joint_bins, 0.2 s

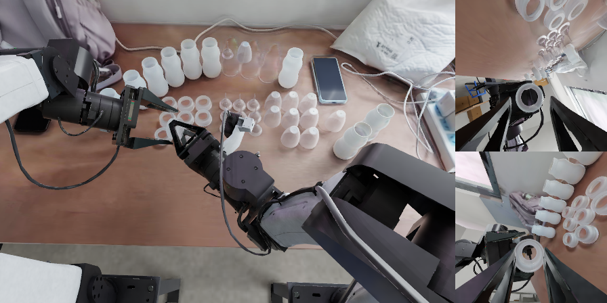R joints 49 105 26 76 5 76, 296 91 138, 71 70 -4, 15 -21 -97, 42. L joints 5 95 64 -58 58 -65, 300 115 147, 10 -84 -53, 91 -13 38, 59. Camera 50 -10 564, 43 2 -90, 4 -100 -1

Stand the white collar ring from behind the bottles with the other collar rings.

128 128 128 128 128 128 68 127 128 126 136 128 126 154
